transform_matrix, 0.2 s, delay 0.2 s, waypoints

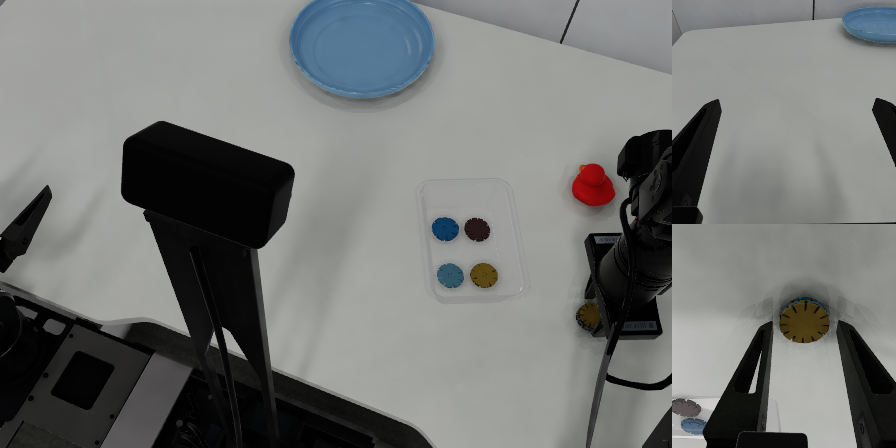R 257 -291 22, 1 0 -100, -92 -40 -1, 41. L 123 325 116, 100 -3 -3, -3 -100 -6, 97. Camera -92 -132 690, 45 18 -87, 37 -93 0
right matrix: 0.396 -0.918 0.008 0.257 -0.918 -0.396 0.002 -0.291 0.001 -0.008 -1.000 0.022; gripper: 0.041
left matrix: 0.029 -0.034 0.999 0.123 -0.062 -0.998 -0.032 0.325 0.998 -0.061 -0.031 0.116; gripper: 0.097

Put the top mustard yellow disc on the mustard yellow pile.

right matrix: 0.397 -0.918 0.006 0.258 -0.918 -0.397 0.008 -0.290 -0.004 -0.009 -1.000 0.022; gripper: 0.036
